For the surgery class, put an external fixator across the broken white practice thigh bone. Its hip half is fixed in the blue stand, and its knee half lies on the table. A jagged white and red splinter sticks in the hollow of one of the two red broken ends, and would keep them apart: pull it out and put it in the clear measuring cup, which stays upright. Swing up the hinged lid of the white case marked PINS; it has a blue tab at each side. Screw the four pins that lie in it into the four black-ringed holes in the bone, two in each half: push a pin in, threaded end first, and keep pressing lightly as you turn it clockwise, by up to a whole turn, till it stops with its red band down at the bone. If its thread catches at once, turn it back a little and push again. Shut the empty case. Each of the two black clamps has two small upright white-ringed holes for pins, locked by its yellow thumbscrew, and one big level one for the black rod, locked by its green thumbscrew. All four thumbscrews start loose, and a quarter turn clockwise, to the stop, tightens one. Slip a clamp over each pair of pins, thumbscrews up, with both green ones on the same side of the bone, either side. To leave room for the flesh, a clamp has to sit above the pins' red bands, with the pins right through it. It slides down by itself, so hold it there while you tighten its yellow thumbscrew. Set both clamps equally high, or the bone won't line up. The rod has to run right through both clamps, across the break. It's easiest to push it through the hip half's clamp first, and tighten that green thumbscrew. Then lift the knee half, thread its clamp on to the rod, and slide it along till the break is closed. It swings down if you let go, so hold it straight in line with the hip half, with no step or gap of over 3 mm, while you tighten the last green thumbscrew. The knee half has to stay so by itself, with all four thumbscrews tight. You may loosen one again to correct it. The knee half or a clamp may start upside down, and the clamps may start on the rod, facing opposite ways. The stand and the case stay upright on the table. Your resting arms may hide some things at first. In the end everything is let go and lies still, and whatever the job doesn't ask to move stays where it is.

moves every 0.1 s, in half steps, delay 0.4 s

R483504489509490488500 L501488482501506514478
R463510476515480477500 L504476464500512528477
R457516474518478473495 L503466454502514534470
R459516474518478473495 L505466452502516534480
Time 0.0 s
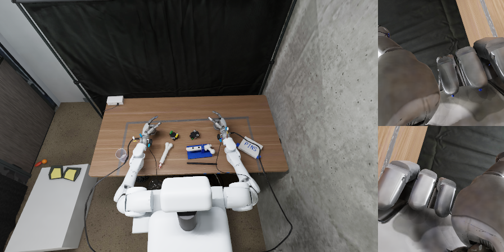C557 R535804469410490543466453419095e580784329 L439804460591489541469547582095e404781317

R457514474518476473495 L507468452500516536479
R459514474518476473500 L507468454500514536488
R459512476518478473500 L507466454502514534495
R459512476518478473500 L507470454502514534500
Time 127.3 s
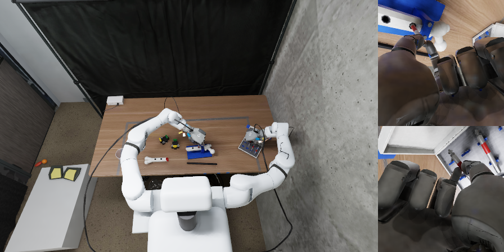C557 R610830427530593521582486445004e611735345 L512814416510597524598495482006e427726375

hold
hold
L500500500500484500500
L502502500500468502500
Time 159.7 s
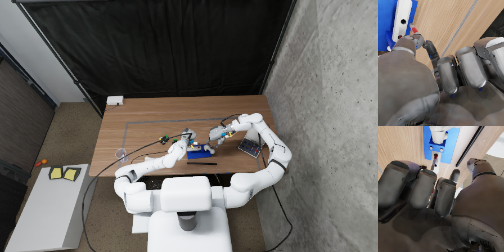C557 R539800404498599488590497457019e610730349 L498798412479597515520489597005e407769343

R573512512516502493500 L513536513492500504498
R546506507510502497500 L510524509
R546508507510502497500 L504512502
R557512511514500495500 Le497486512
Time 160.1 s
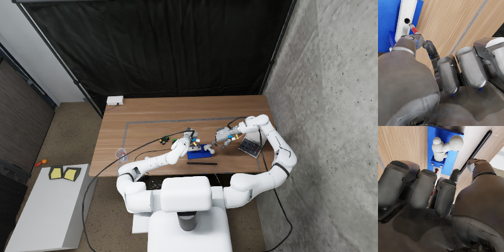C557 R552803406502600499590498457019e614729343 L501804415477597508519496598005e411769346

R573514512516502493500 Le495482516
R544506506512502497500
R546508507510502497500
R558512509514500495500
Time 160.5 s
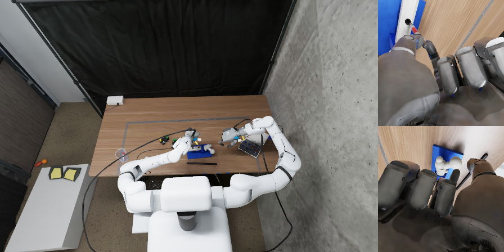C557 R562805408506600507590498456019e616727338 L501806415477597506519498598005e412768348

R573516512517502491500
R546510505510500495500 Le495480516
R546514505508502496500 Le493478518
R555520511510502495500
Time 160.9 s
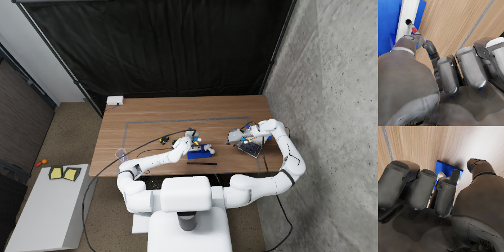C557 R573807411509598517589500455019e619725333 L501806416476597507519498598005e411766349

R573528512511504491500
R546520507506502496500
R542526504500504496500 Le497480516
R551536511498506494500 Le495476518
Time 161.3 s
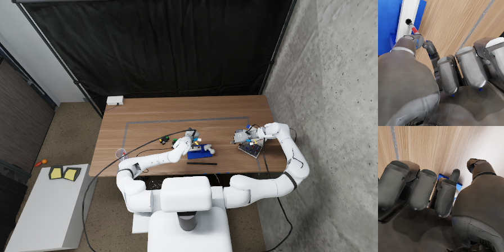C557 R584809413513596526589500455019e620724328 L501806416476597507519498598005e410764351

R559544515498508494500
R537530510498506498500
R537530510496506498500
R547538515496506496500
